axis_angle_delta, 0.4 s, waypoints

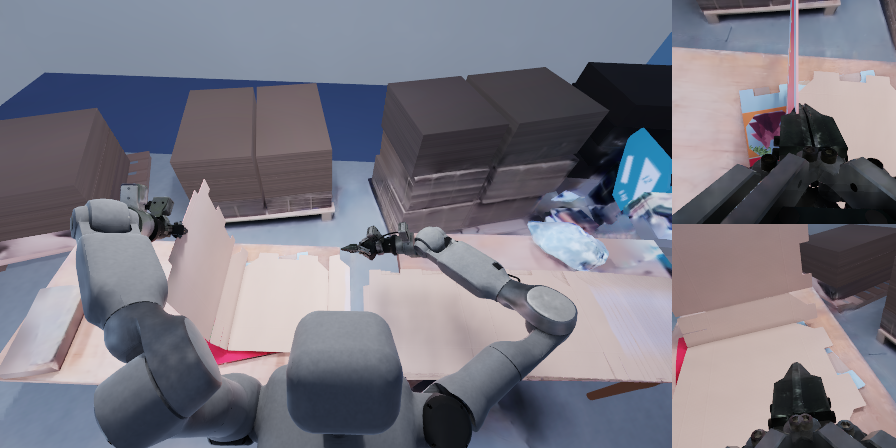R 515 -4 274, 10 93 -36, 99 -11 0, 0. L 418 441 473, 58 0 -81, 3 -100 2, 2. Camera -88 15 1165, 63 1 -78, 4 -100 2

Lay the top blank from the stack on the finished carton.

right position: -0.4 6.5 -0.4; rotation: 0.79 -0.09 0.61 1.8
left position: -0.2 1.7 -3.4; rotation: 0.96 0.26 0.02 1.8; gripper: 0.0
